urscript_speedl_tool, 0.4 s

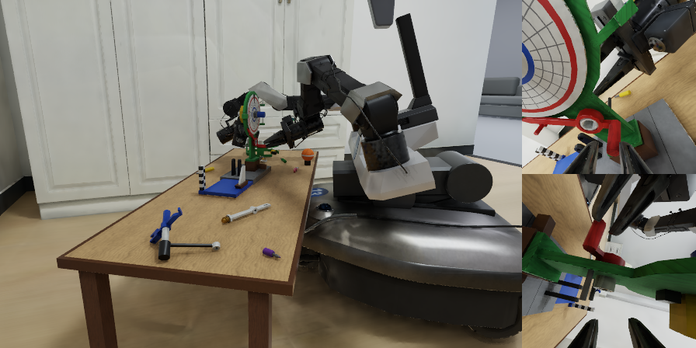R -70 167 1167, 6 8 -99, 24 -97 -7, 28. L 24 189 1151, -92 39 -7, 22 65 73, 20. Camera 600, 0 25 97, 100 0 0

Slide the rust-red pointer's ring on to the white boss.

speedl(in_tool([0.000, 0.000, 0.000, 0.00, 0.00, 0.00]), a=5) # right
rq_move(179) # right
speedl(in_tool([-0.026, -0.032, -0.005, -0.04, -0.13, 0.04]), a=5) # left
rq_move(200) # left
